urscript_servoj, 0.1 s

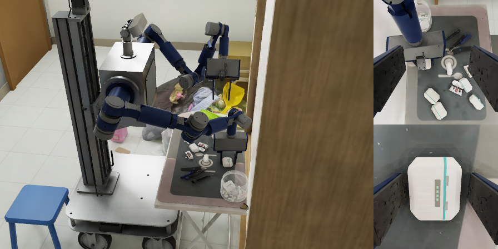R joints -22 103 12 -34 71 76 -51, 449 -17 20, -2 15 -99, 99 10 -1, 59. L joints -140 -122 107 -104 -33 135 28, 399 45 334, 0 -57 -82, -100 1 -1, 63. Camera 409 -1560 1279, -8 82 -56, 99 10 0
servoj([-0.3863, 1.7908, 0.2128, -0.6007, 1.2404, 1.3265, -0.8888]) # right
rq_move(80) # right
servoj([-2.4485, -2.1267, 1.8691, -1.8069, -0.5711, 2.3478, 0.4829]) # left
rq_move(70) # left

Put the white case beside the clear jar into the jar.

rq_move(91) # right
servoj([-2.4429, -2.1269, 1.8695, -1.8049, -0.5705, 2.3438, 0.4841]) # left
rq_move(67) # left
